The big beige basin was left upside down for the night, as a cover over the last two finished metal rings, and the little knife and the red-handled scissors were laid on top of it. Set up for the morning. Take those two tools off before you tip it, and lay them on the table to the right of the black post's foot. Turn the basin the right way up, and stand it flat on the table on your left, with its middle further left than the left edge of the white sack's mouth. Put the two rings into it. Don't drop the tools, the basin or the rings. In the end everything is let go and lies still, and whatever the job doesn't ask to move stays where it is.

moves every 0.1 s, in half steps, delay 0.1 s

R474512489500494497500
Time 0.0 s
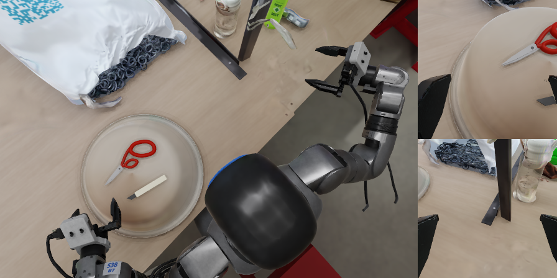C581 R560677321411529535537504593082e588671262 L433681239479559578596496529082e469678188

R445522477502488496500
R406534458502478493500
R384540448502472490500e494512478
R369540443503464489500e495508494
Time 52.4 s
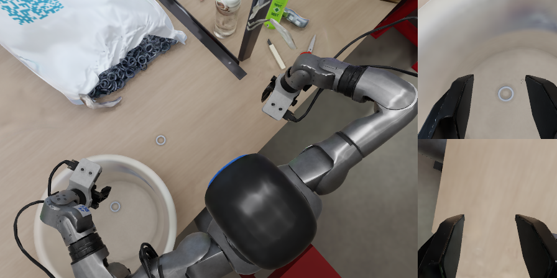C581 R540700301474594479416489553041e584635287 L430697252518594530592496460043e451654203

L567416572506496510500
L576440588508502512500
L578494597498512510500
L571530598492516509500
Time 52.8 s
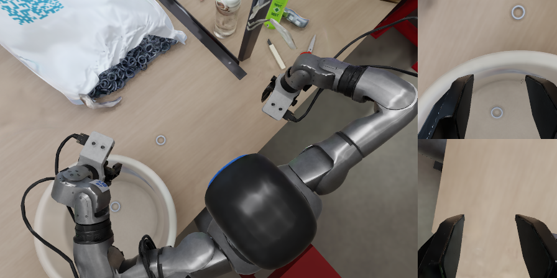C581 R540700301474594479416489553041e584635287 L443683266514593535592501460043e449650213

L557576583484518512500
L544598571482516513500
L535614554482518513500
L533622543482520513500
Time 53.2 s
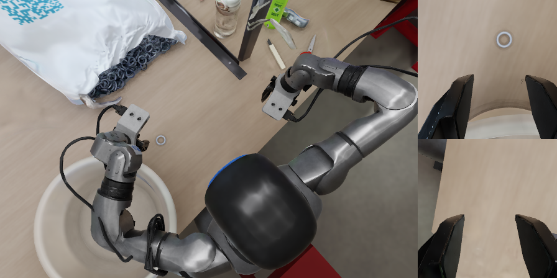C581 R540700301474594479416489553041e584635287 L456700281515596521585498447043e453658230

L527622527486520515500
L523616517488520513500
L514586509492516512500
L506556510497512511500
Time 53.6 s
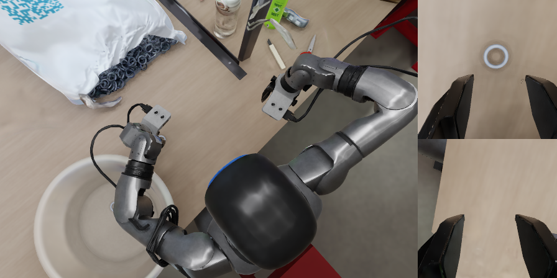C581 R540700301474594479416489553041e584635287 L462720283513599510580495440043e458667237

L502522511502508509500
L502504511504506504500
L502496511504506504500
L502494511504506504500
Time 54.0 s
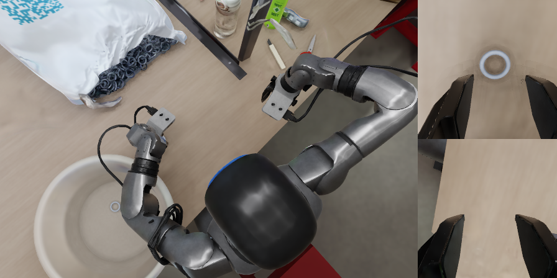C581 R540700301474594479416489553041e584635287 L462725282511599508579496439043e460670238

L502494511504504504500
L502494511503504503500
L504494510
L502494509
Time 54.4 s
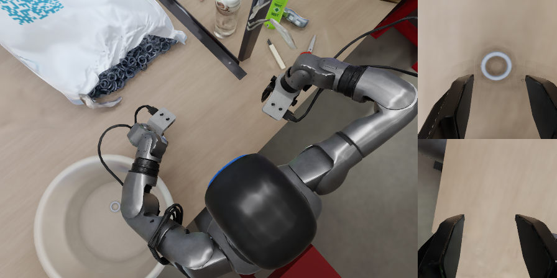C581 R540700301474594479416489553041e584635287 L462725283510599509578497438043e461670238

L500496506
L500498503
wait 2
L500508500
L500516500
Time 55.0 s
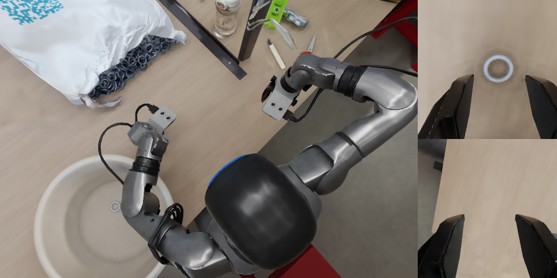C581 R540700301474594479416489553041e584635287 L462725284510599510578498437043e461670239

L500524500
L500530497
L499528496
L500524497
